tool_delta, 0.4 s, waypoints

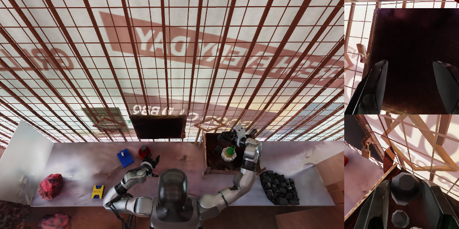R 276 906 448, -61 49 62, 78 20 60, 32. L -120 1022 374, 29 50 81, -95 11 28, 49. Camera 1191, -1 84 54, 100 2 0

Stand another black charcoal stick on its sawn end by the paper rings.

R431588459462487500468 L546591544450503486501
